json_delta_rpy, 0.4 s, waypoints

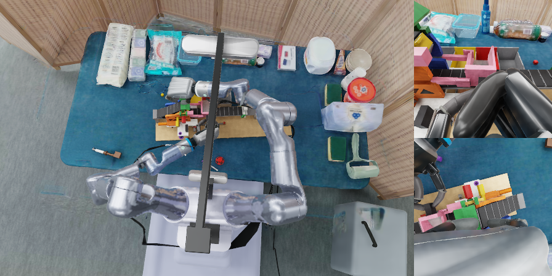R 402 146 203, -27 8 -96, 13 99 5, 13, tips -10 102 112, -23 123 133, -28 81 85, -45 82 78, -63 85 73. L 369 27 114, 86 10 -50, 13 -99 2, 13, tips -6 95 114, 14 113 144, 16 84 79, 34 89 74, 51 87 66. Camera -70 -10 1304, 29 3 -96, 9 -100 0

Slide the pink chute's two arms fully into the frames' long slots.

{"right": {"position": {"x": 1.3, "y": -3.1, "z": -2.9}, "rotation": {"roll": -0.6, "pitch": -0.1, "yaw": -0.3}, "grip": 0.10, "thumb": {"thumb_x": -0.2, "thumb_y": -0.2, "thumb_z": 0.5}, "index": {"index_x": 0.0, "index_y": 0.5, "index_z": 0.1}}, "left": {"position": {"x": -0.9, "y": 8.6, "z": -0.5}, "rotation": {"roll": -0.1, "pitch": 0.1, "yaw": 0.2}, "grip": 0.00, "thumb": {"thumb_x": 0.1, "thumb_y": -0.1, "thumb_z": 0.3}, "index": {"index_x": 0.0, "index_y": 0.1, "index_z": 0.0}, "middle": {"middle_x": 0.0, "middle_y": 0.0, "middle_z": -0.1}, "little": {"little_x": 0.0, "little_y": 0.0, "little_z": -0.1}}}
